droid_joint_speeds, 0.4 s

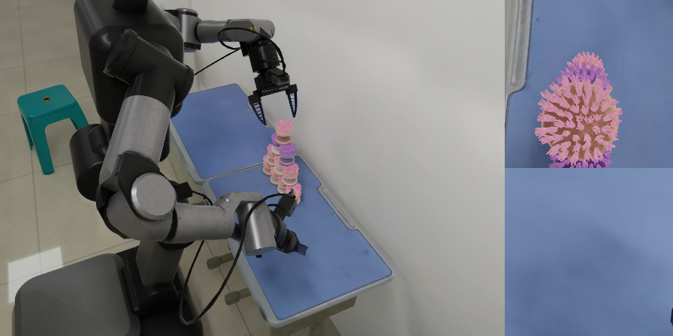R joints 34 -58 -2 -109 96 -34 38, 230 -371 118, 48 32 -82, 55 -83 0, 99. L joints -57 36 -42 -91 -101 -74 -52, 394 -36 275, -1 -58 -81, -100 0 1, 100. Camera -149 -959 997, 33 68 -66, 90 -44 0

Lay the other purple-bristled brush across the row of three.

[0.00, 0.00, 0.00, 0.00, 0.00, 0.00, 0.00, 0.03, 0.14, 0.46, 0.11, -0.29, 0.30, -0.02, 0.12, 0.02]
